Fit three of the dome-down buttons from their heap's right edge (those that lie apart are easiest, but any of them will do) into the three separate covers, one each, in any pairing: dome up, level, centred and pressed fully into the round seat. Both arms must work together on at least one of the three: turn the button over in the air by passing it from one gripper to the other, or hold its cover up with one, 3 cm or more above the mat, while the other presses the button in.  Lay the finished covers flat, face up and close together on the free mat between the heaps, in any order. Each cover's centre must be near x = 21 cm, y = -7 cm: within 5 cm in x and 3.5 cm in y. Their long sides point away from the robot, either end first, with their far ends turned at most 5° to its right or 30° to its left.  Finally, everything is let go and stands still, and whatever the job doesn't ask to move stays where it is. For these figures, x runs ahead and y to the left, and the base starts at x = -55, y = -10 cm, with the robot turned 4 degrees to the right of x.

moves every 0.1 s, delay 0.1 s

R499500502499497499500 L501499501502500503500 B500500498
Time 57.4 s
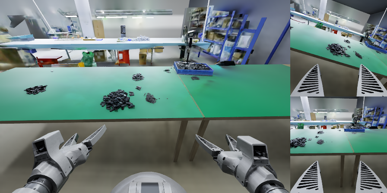C533 R574608333498538593600500502119e553565172 L444601336502535594595470509119e458564171 E500533

R498499503498494499500 L502498502504500506500
R495497507496489499500 L503498503507500511500e471492494
R493496510495486498500 L504496505509500515500e463496497
R491494512495484497500 L510495505510502517500
R490494513495484496500 L511494506511503517500
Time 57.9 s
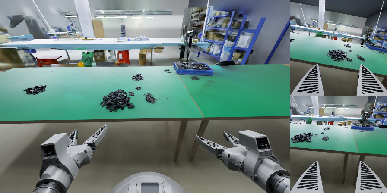C533 R573608335485545588598498518119e563576179 L445599338496524597599486507119e450563170 E500533

R490494513495484496460 L510493507511503516500
R490494513494483496460e564528552 L510492507511503516500e484515510
R491496513494484495460e567518555 L510493506512503516460e483517512
R492496513494484494460 L512493506512504516460
R491497511494484494460 L512493506511505516460
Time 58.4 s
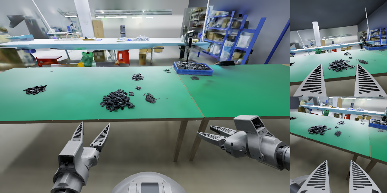C533 R569607339465555576589495545054e591590202 L450596340497503600599514502087e443569174 E500533

R493496511494484493478 L512493506511505516460
R492497510494485493493 L512494505511506516460
R493497510494485492500 L513495504511506517475
R491498509493485492500e547464548 L513495503510507517490
R492498509493486492500e544458547 L513495503510508516500
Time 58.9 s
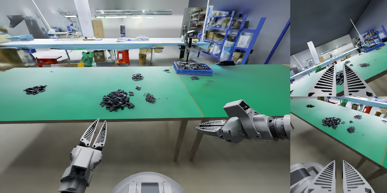C533 R564606343453568557573493568020e615584227 L455593342508485599590543499019e436576181 E500533

R494500510494486490500 L514496503510509516500
R492498509494486490500 L515496503509509516500
R491496508494486490500 L514496502509509516500
R493495510495487490500 L514497501508510516500
R493494510496487489500 L514498501508511515500
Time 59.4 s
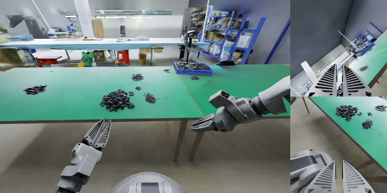C533 R558608345453581534553495584020e630564249 L462592343528475593574567495017e426581190 E500533

R494493511497487488500e511442545 L515498500507512515500
R497488516499488487500 L515499500507512516500
R494484517499488487500e486495563 L515499500506512516500
R489484515498486485500e479497570 L514499500505513516500
R483483513497485484500e475489575 L515501499505514516500
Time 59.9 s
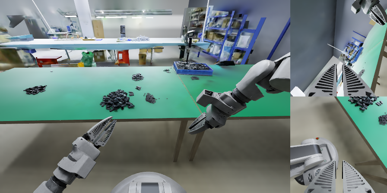C533 R556613344462591517537498593020e632550268 L469591342552476582552585491017e413581200 E500533

R481482512498484482500e472477575 L516502498505514516500
R481482512498484481500e471462572 L515501498504514516500
R484483511499485480500e471438567 L514501499503514515500
R488484511500487480500e468419561 L513501499502514515500
R492486510501488479500e462412556 L513500499502515515500
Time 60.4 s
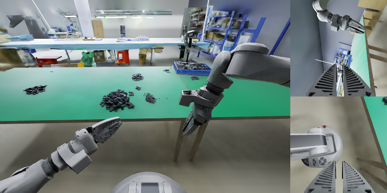C533 R549615342480598501517502599020e621541292 L476592341575488565525596488017e399576213 E500533

R496486512502489478500e453415551 L513500498502515515500
R497486512504490478500e445423543 L512501498501515515500
R493488511504491482500 L513501498500515515500
R494496502502492483500 L512502498500515515500
R496501495501493483500e438461519 L511502498500515515500
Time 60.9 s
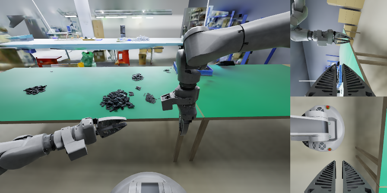C533 R546614341513599498501502600020e600511312 L482594340589509544497599486017e387564232 E500533

R496500496502493483500 L511501499499515515500e484454550
R495499497502493483500 L510500501499515515500e489453552
R499500496501496487500e448481504 L507500502499514515500
R499499500502497491500 L505496505500512513500
R498499502502498495500 L503492507501509510500
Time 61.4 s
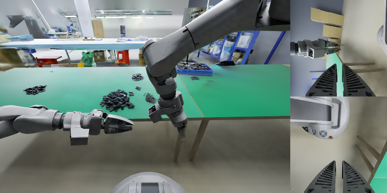C533 R545615338538593501493502600020e574498318 L489597337593532519470594484017e381547255 E500533

Re486487496 L502489509502507508500e503499524
Re490483494 L503492507501507507500e504505522
R497498505 L506494504500507505500
R498499503 L505492505501507505500
Re493485493 L504493505500506506500
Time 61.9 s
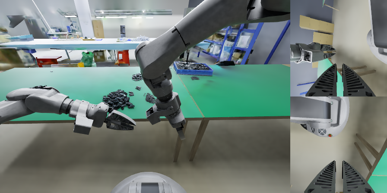C533 R545615338541591502492501600020e567494317 L491598337589545505456589487017e383544267 E500533

Re490480491 L504493505500506505500
R497497504 L502493505501503503500
L501493504
L500497501
hold
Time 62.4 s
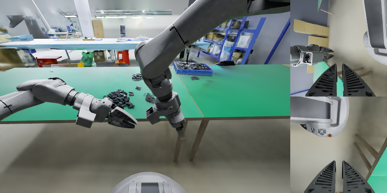C533 R545615338541591502492501600020e565490315 L492596338586550499450586490017e385543274 E500533

hold
hold
B505500501
B510500502
B515500502
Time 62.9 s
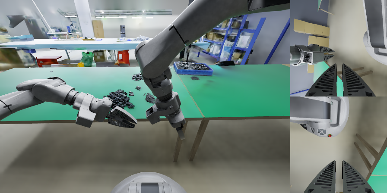C533 R545615338541591502492501600020e564489315 L492596339586550500450586490017e385543275 E500533

B519500502
B520500502
B521500502
B521500503
B522500503
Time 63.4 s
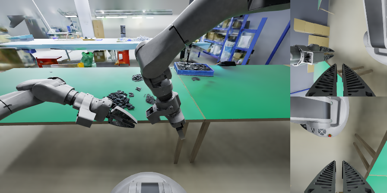C532 R543612340541591502492501600020e562487318 L490593341586550500450586490017e383540277 E500533

B522500503
B522500503
B522500503
B522500503
B522500503
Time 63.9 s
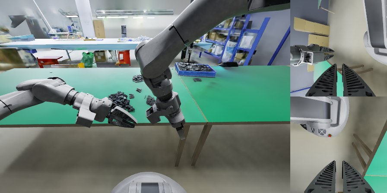C533 R544614342541591502493501600020e563488319 L490595343586550499450586490017e383542279 E500533

B522500503
B522500503
B522500503
B522501503
B522501503
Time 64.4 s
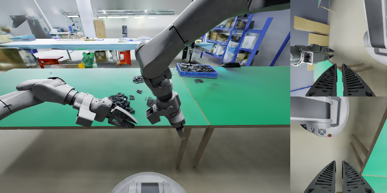C533 R544612340541591502493501600020e563486317 L490593340586550499450586490017e383540277 E500533

B522501503
B522501503
B522501503
B522501503
B522501503
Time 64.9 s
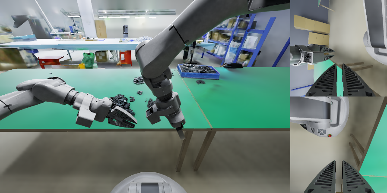C533 R541612341541591502493501600020e560487318 L488593342586550499450586490017e381540279 E500533

B522501503
B522502503
B522502503
B522502503
B522502503
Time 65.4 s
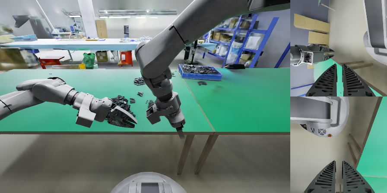C533 R543614340541591502493501600020e562488318 L489595341586550499450586490017e382542278 E500533

B522501502
B522501503
B522501503
B522502503
B522502503
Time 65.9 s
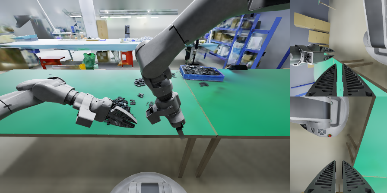C533 R544613339541591502493501600020e563487316 L490594340586550499450586491017e383541278 E500533

B522502503
B522502503
B522501503
B522501503
B522501503
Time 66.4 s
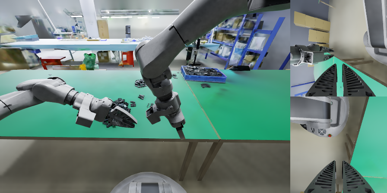C533 R544614338541591502492501600020e563489316 L490596339586550500450586490017e384543275 E500533

B522502503
B522502503
B522502503
B522502503
B522501503
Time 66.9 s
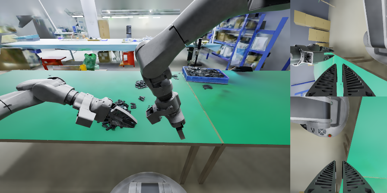C533 R545615339541591502493501600020e564489316 L491596340586550499450586490017e384543277 E500533

B522501502
B522501502
B522501503
B522502503
B522502503
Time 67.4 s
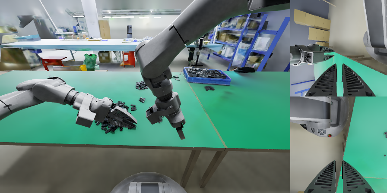C533 R543612341541591502493501600020e562487318 L489593342586550499450586490017e382540278 E500533

B522502503
B522502503
B522502503
B522501503
B522501503
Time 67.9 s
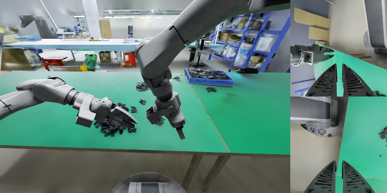C533 R544615340541591502492501600020e563490317 L490596341586550500450586490017e384543276 E500533

B522501503
B522501503
B522502503
B522502503
B522502503
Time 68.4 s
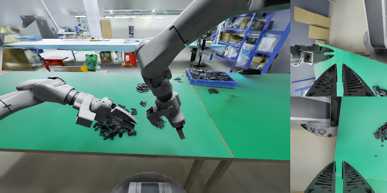C533 R546611344541591502492501600020e565485321 L492592344586550500450586490017e385539280 E500533

B522502503
B522501503
B522501503
B522501503
B522501503
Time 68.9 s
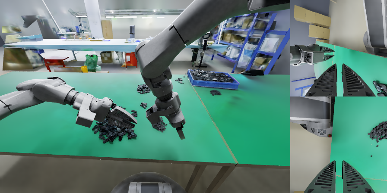C534 R545616338541591502492501600020e564491315 L491597338586550500450586490017e385544274 E500533

B522502502
B522502503
B522502503
B522502503
B522501503
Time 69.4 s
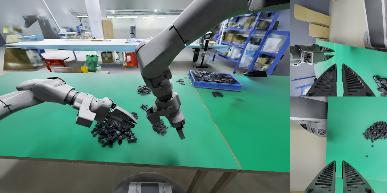C533 R544611340541591502492501600020e563485317 L491592341586550499450586490017e384539277 E500533

B522501503
B522501503
B522501503
B522502503
B522502503
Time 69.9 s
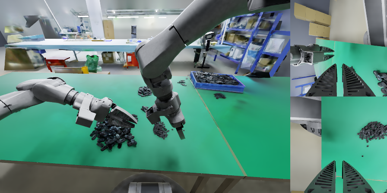C533 R546614344541591502492501600020e565489321 L492595344586550500450586490017e385542280 E500533

B522502503
B522502503
B522501503
B522501503
B522501502
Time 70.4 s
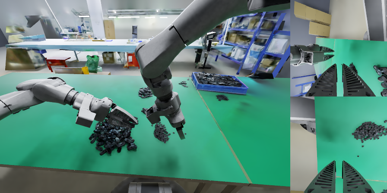C533 R543614339541591502493501600020e562488316 L489595340586550499450586490017e382542277 E500533

B522501502
B522502503
B522502503
B522502503
B522502503
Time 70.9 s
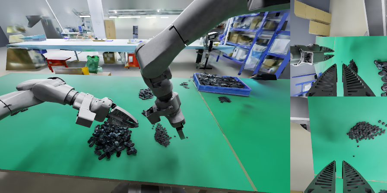C533 R543615340541591502491501600020e562489318 L489596341586550500450586490017e383543276 E500533

B522501503
B522501503
B522501503
B522501503
B522502503
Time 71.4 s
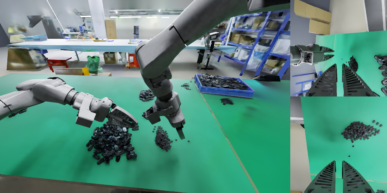C534 R546615336541591502491501600020e565490313 L492596336586550500450586490017e386543271 E500533

B522502503
B522502503
B522502503
B522501503
B522501503
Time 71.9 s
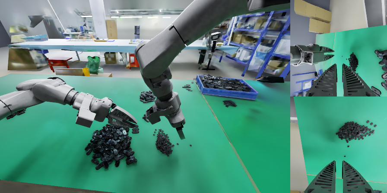C532 R544613339541591502492501600020e563487316 L490594340586550500450586490017e384541276 E500533

B522501503
B522501503
B522501503
B522502503
B522502503
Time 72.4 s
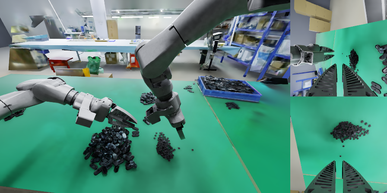C533 R543613339541591502493501600020e562487316 L489594340586550499450586490017e382541277 E500533

B517502502
B512501501
B508501501
hold
hold
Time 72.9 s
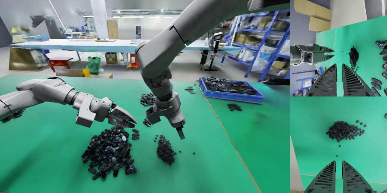C533 R541613339541591502492501600020e560488316 L488594340586550499450586490017e381541276 E500533

hold
hold
R500506500500499500500
R499512500500498500500
R500525498499496501500e491505502
R500535496498496501500e489509504
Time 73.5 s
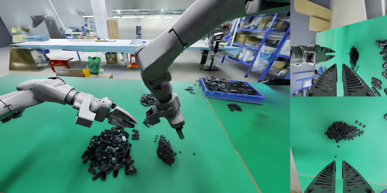C533 R542616340541591503491501600020e560489317 L488594340586550499450586490017e381541276 E500533

R497525498499496500500
R497526497499497500494
R499528497499497500494
R500528496e491513504
R499523497499498500500e491509503
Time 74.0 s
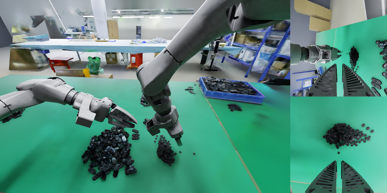C533 R541628340540591505485501599014e557494319 L488594340586550499450586490017e381541276 E500533

R497518498
R499515497
R499513497
R499511497499499501500
R500510497
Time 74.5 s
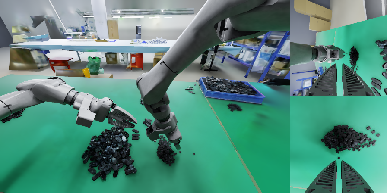C533 R541637340540591505483502599014e554499320 L488594340586550499450586490017e381541276 E500533

R500508499
R500507500
R499507500
R499508500
R500506500
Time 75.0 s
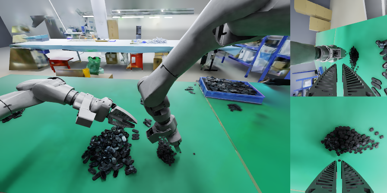C533 R541639339540592505483502598014e554501321 L488594340586550499450586490017e381541276 E500533

R500503499
hold
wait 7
R500505499500504499500
R501509499500509499500
R503508498500509499500
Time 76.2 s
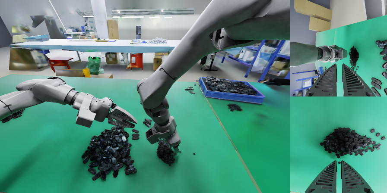C533 R540642339540592504484502599014e553503321 L488594340586550499450586490017e381541276 E500533

R504507499500505499500
R503506499
R503505498
R503503498
R503502499
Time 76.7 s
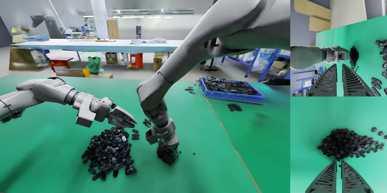C533 R540646339540592501491502600014e553508322 L488594340586550499450586490017e381541276 E500533

R503501499
R503501499
R503501500
R502501500
R502502499
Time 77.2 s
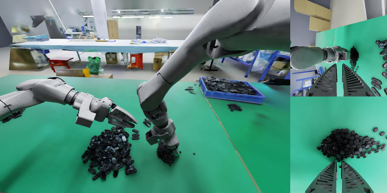C533 R541646339540592501492502600013e553509322 L488594340586550499450586490017e381541276 E500533

R502502499
R502503499
R502503499
R502503499
R502503499
R503503499
R504503498 B501502506
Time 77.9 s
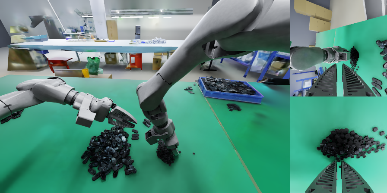C533 R540646339540592502492502600013e552509322 L488594340586550499450586490017e381541276 E500533

R505503498 B501502509
R505503497 B501502512
R500500500500500500500 B500500500
R500500500
hold
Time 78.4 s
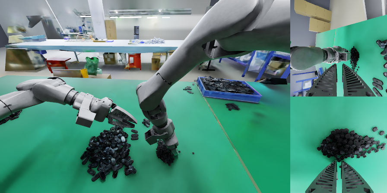C533 R540646339540592502491502600013e552509322 L488594340586550499450586490017e381541276 E500533

B500500494
R500499500
R501498499
R502498499
R502499499
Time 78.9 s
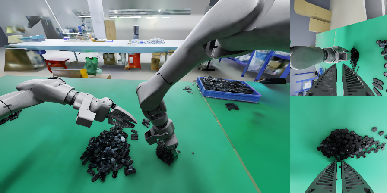C533 R539646339539592502491501600013e552509322 L488594340586550499450586490017e381541276 E500533

R501498500
R501497500
R501497500
R501499499
hold
R501501498
R501502499
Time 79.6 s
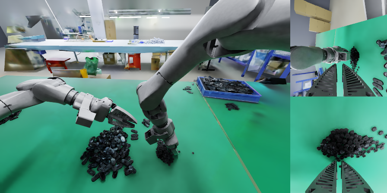C533 R539646339539592502491501600013e552508322 L488594340586550499450586490017e381541276 E500533

R501502500
R501502500
R501502500
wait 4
R501498500
R501496500
R500496500
R499498500
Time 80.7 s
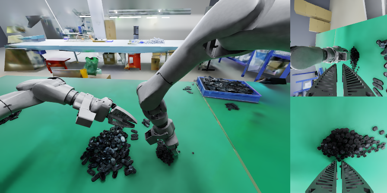C533 R540646339540592502491501600013e552508322 L488594340586550499450586490017e381541276 E500533

hold
R499500500
hold
R499501500
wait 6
R499499500
R500498500
R499498501
R498498501
R499499501
hold
hold
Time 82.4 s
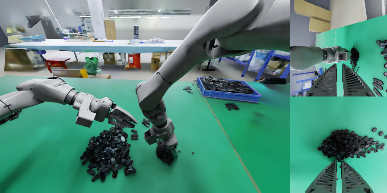C533 R539646339540592502491501600013e552508322 L488594340586550499450586490017e381541276 E500533

R500500501
R500501501
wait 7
R500501500500500500494
R500501500500500500494
hold
hold
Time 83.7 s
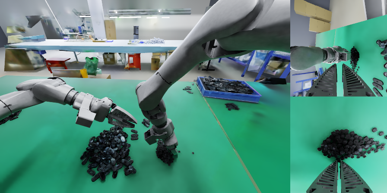C533 R539646339540592502491502600007e552508322 L488594340586550499450586490017e381541276 E500533

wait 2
R501497501
R502492500
R502491500500500502500
R501493500499500505500
R498491501499500510500 L504504499500505497500
R499488502499501514500 L508507497501510494500
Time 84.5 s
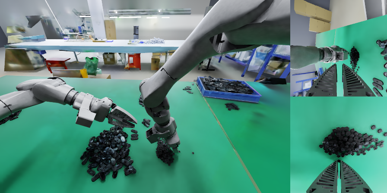C533 R540644338536593501491502600007e557505322 L488595340587550498450586491017e382542277 E500533

R499487503499501513500 L521509499501510493500
R497488503500500512500 L531512500501508493500
R495489502500500511500 L536515500501508494500
R496492502500500507500 L522506500501506496500
R495490501499500509500 L507495506502503498500e503480515
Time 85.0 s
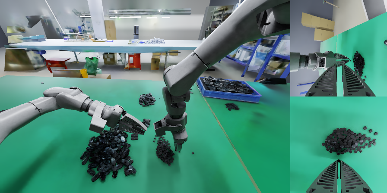C533 R540639339518598500492501600007e576496318 L499603337590541486458591496017e389549289 E500533

R494488500499500513500 L499491508
R492484501499501516500 L498498503
R490484502499501516500 L498501500
R488484502499500516500 L498502500
R487484502499500516500 L499502499
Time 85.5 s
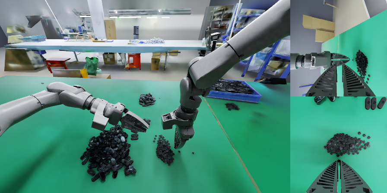C533 R538634339496600498492502600007e594493310 L500601339590540485459591499017e390544293 E500533

R487484501499500516500
R487484502499500516500e539513474 Le498491501
R486485502499501516500e536517474 Le498489501
R486486501499501516500 L499497505
R486485501499500516500
